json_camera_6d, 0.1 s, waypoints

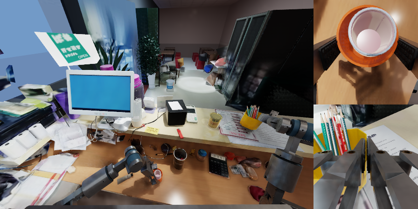R 672 87 665, 61 3 79, 70 44 -56, 2. L 4 491 728, 38 73 57, 18 55 -82, 69. Base. Camera 839, -1 -83 -56
{"right": {"position": [0.672, 0.087, 0.665], "rotation": [0.367, -0.896, -0.249, 0.700, 0.443, -0.561], "gripper": 0.002}, "left": {"position": [0.004, 0.491, 0.728], "rotation": [0.908, -0.412, -0.073, 0.184, 0.549, -0.815], "gripper": 0.069}, "base": [0.000, 0.000, 0.000]}

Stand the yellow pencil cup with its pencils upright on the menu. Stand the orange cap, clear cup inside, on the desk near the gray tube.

{"right": {"position": [0.672, 0.093, 0.670], "rotation": [0.369, -0.895, -0.250, 0.696, 0.445, -0.564], "gripper": 0.000}, "left": {"position": [0.004, 0.492, 0.729], "rotation": [0.906, -0.418, -0.069, 0.189, 0.545, -0.817], "gripper": 0.054}, "base": [0.000, 0.000, 0.000]}
